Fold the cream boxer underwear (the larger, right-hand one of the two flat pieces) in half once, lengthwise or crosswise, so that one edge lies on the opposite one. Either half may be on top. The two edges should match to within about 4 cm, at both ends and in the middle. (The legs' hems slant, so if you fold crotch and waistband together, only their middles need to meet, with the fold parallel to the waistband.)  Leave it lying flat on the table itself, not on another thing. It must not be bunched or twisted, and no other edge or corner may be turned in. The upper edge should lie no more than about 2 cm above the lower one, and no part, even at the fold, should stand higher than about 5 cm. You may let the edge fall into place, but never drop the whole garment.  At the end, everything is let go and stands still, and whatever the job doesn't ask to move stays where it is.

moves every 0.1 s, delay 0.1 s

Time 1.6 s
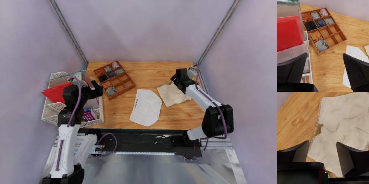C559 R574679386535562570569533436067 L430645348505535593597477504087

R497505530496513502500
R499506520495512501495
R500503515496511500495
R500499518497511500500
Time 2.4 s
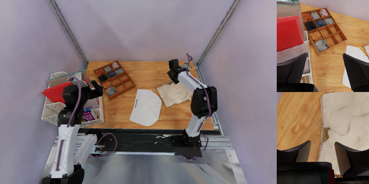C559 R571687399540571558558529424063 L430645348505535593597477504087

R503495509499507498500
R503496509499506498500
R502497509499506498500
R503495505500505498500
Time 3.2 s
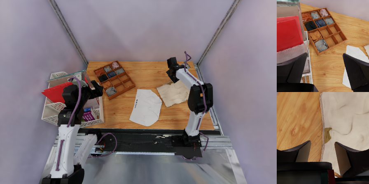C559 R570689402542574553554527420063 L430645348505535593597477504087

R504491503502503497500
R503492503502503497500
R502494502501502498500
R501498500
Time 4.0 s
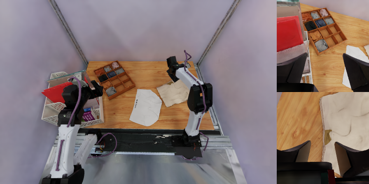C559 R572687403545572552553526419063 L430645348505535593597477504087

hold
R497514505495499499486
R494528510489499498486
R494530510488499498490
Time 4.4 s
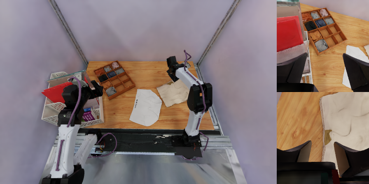C559 R571688404545573552553525419054 L430645348505535593597477504087

R493539506483498498483
R494538499481498497483
R493530501483498498487
R494530498487498499500
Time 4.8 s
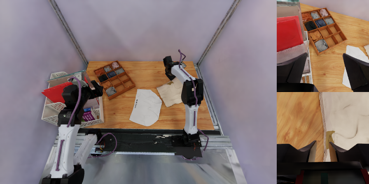C559 R569700410548578541553511416032 L430645348505535593597477504087

R496529492490498500500
R496524491494498500500
R496519495497498501500
R496520496497498501500
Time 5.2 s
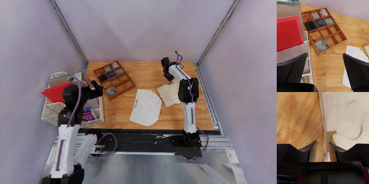C559 R569706409549580536554505416032 L430645348505535593597477504087

R496522495497498501500
R497523495497499501500
R497523494497498501500
R497522495497498501500
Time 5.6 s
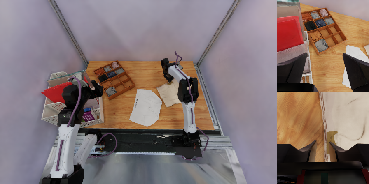C559 R569709409549580536554505416032 L430645348505535593597477504087

R496522495498498501500
R496518496498499501500
R497516495498499501500
R497513495498499501500
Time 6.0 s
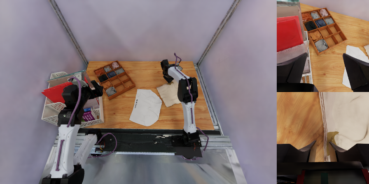C559 R569711409549580536554505416032 L430645348505535593597477504087

R497511495
R497511495498499501500
R497512495497499501500
R497511494497499501500
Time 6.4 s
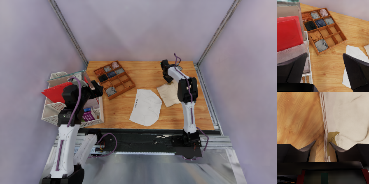C559 R569712409549580536554505416032 L430645348505535593597477504087

R498510494497499501500
R498510495497499501500
R498509494497499502500
R498509494497499502500
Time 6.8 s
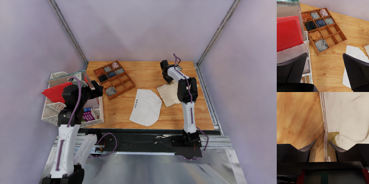C559 R569712409549579537554505416032 L430645348505535593597477504087

R498509494497499502500
R498508495497499503500
R498508495496499503500
R498508494496499503500
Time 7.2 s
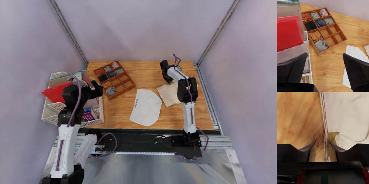C559 R569712409550579537554505416032 L430645348505535593597477504087

R498508494496499503500
R498508495496499503500
R498508494496499503500
R498508495496499503500
R498508495496499503468
R498508495496499503468
R497508495497499504478
R499510492495499503492
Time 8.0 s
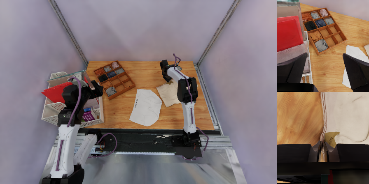C559 R568712410549578538555506416009 L430645348505535593597477504087

R499510493495499503492
R498508492495499502492
R498508492496499502492
R498508493496499501492
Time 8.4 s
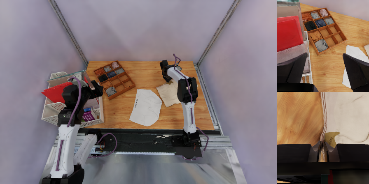C559 R568712410549579538555506416009 L430645348505535593597477504087

R499507493496499501492
R498507493496499501492
R499507493496499501492
R499507493496499501492
R499507493496499501492
R499507493496499501492
R499507493496499501492
R499507493496499501492
R499507493496499501492
R499506493496499501492
R499506493496499501492
R500493492497499501492
R501480490
R506462487499499502492
R510444484500499503492
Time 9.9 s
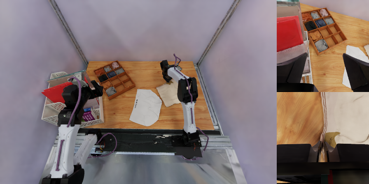C559 R568712409548580537555506417009 L430645348505535593597477504087

R519429481503500502492
R520430491507501500492
R526418495512502499492
R520429503514502498492
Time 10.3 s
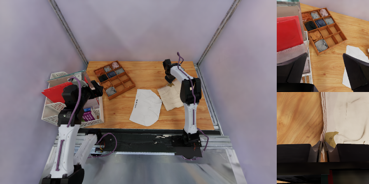C559 R569706401542586530556502417009 L430645348505535593597477504087

R524428496513501498492
R528423489514501498492
R525431493513501497492
R528424489515502498492
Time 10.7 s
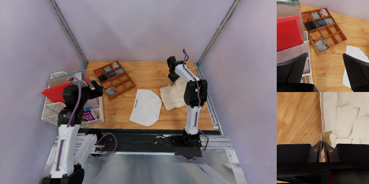C559 R574695396540586531556504417009 L430645348505535593597477504087

R528421487516502498492
R532423476515502498492
R528431483514502497492
R530431480515502497492
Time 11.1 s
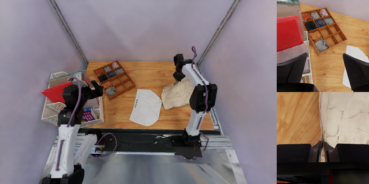C559 R579684390538586534555508417009 L430645348505535593597477504087

R530442479514501497492
R533450471513501497492
R533452473514502497492
R532459476516501496492
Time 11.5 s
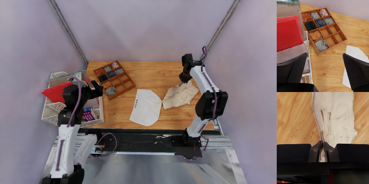C559 R587676378536586535554511416009 L430645348505535593597477504087

R531469478517501496492
R529477482516501496492
R530482486517501496492
R530485491519501496492
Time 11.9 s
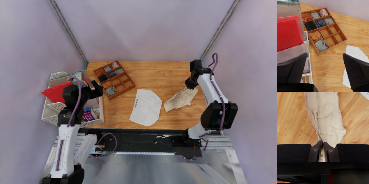C559 R593678366534587535553513416009 L430645348505535593597477504087

R528487493519500495492
R528491495519500495492
R527492499520500495492
R526493503520500494492
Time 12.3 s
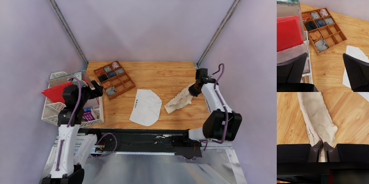C559 R598686357531588537552516416009 L430645348505535593597477504087

R527495503520501494492
R527496505520500493492
R527495507520501492492
R528497507519501492492
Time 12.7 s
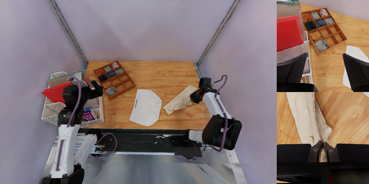C559 R602697349528588539551520416009 L430645348505535593597477504087

R528497510520501491492
R528497511519501491492
R525489514517501490492
R523487520516501490492
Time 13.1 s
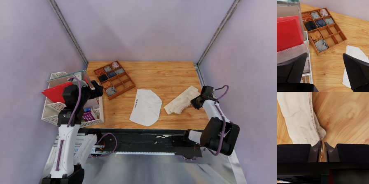C559 R604704345526586543550526417009 L430645348505535593597477504087

R521487522515501489492
R521492519513502489492
R520493517511502490492
R520494515509503490492
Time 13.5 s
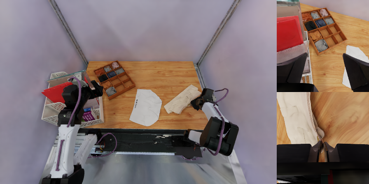C559 R604706347526583549551532420008 L430645348505535593597477504087

R519495512508503490492
R519496510507503490492
R518497508505503491492
R518498507504503491492
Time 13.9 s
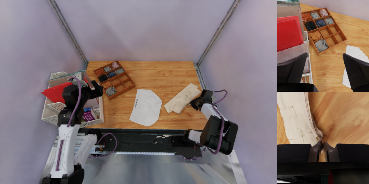C559 R605708349526580554552535422009 L430645348505535593597477504087

R518497505503504491492
R517496503503504491492
R517494502502504492492
R517494502501504492492
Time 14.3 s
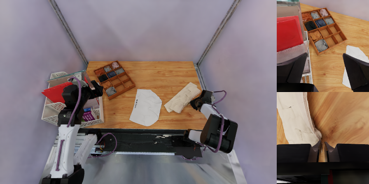C559 R605709350526579555552537423009 L430645348505535593597477504087

R517493502501504492492
R517493501501504492492
R517493501501504492492
R516493501501504492492
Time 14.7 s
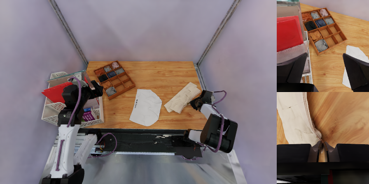C559 R605709350526579556552537423009 L430645347505535593597477504087

R515494501501504492492
R513494500500504493492
R511495499500504495492
R507496499500503497492
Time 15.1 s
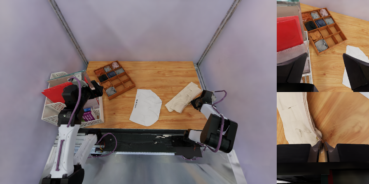C559 R608709351530577556552535422009 L430645347505535593597477504087

R504497499
R501498500
hold
R498499501
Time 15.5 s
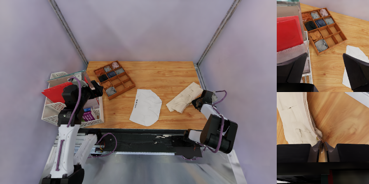C559 R610708350534576554551533421009 L430645347505536593597477504087

R498499501
R497499501
R497499501
R497499502
R497499501
R497499501
R497499501
R497499501
R497499502
R497499502
R497500501
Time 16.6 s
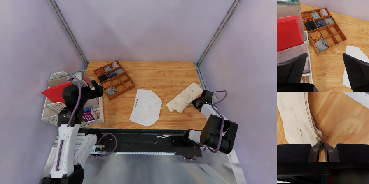C559 R610708350535576554551533421009 L430645347505536593597477504087

R497500501
R498500501
R498500501
R498500502
R498500501
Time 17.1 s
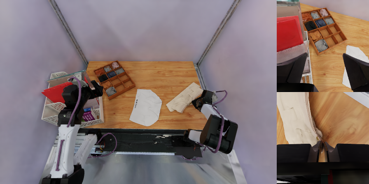C559 R610708350534577554551533421009 L430645347505536593597477504087

R499500501
R499500501500499500522
R499500501500499500522
R499500501500499500520
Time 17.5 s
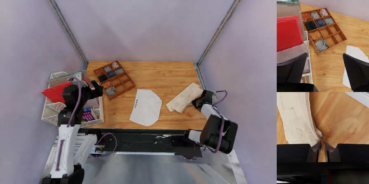C559 R609709349533578553551533420028 L430645347505536593597477504087

R502497505
R503495507503500498500
R503495507503500498500
R503495507503501498500
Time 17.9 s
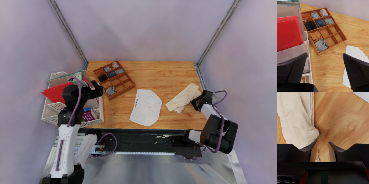C559 R608709349532579553551532420030 L430645347505536593597477504087

R503481507503501498512
R504468506503501498512
R503447506503501498523
R500432504502501499515
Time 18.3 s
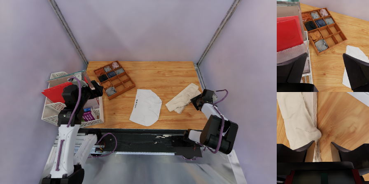C559 R610703351533577555552534422045 L430645347505536593597477504087

R495430502499501500525
R491436499496501501515
R489465492493501502511
R491489486492502503500
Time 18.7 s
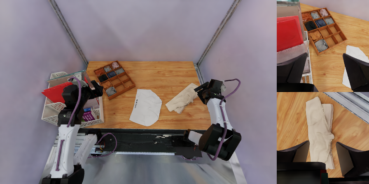C559 R610680357534572561554538425070 L430645347505536593597477504087

R495507483492503503500
R497508485493504502500
R499504490496503501500
R500503492497503501500
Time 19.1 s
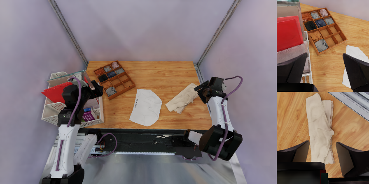C559 R608680354533576556553534423070 L430645347505536593597477504087

R500501495498503500500
R500500497
R500498499
R500498500
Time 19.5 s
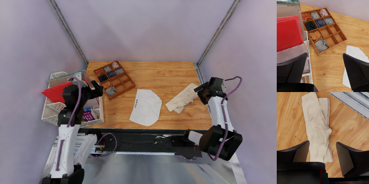C559 R608681353534577554551533421070 L430645347505536593597477504087

R500497500
R500497501
R500498501
hold
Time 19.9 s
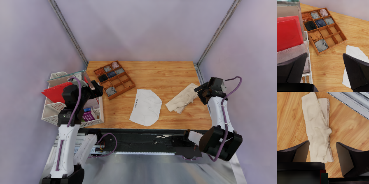C559 R608680353534577554551533420070 L430645347505536593597477504087

hold
hold
hold
hold
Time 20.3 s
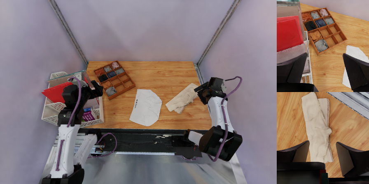C559 R608680353534577554551533420070 L430645347505536593597477504087

hold
hold
hold
hold
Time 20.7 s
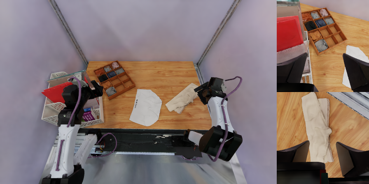C559 R608680353534577554551533420070 L430645347505536593597477504087

hold
hold
hold
hold
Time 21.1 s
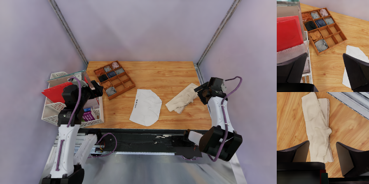C559 R608680353534577554551533420070 L430645347505536593597477504087

done
